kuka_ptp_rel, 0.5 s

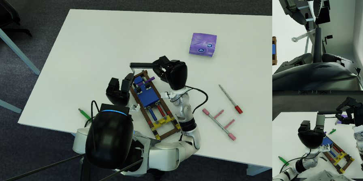R joints -26 -31 6 -27 -17 7 -8, 319 -62 264, 38 91 -15, 26 5 96, 16, tips -28 75 127, -27 98 122, -56 44 53. L joints -23 15 -53 -29 98 54 35, 264 20 257, 90 -39 19, -27 -17 95, 28, tips 24 64 122, 28 103 124, 53 40 49. Camera -98 -164 902, 42 21 -88, 20 -97 -14

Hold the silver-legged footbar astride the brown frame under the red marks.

R: GRIP(0.0)
L: PTP_REL {A1 -1.48, A2 1.38, A3 -2.03, A4 -0.18, A5 -0.11, A6 2.80, A7 -0.54}
L: GRIP(34.3)
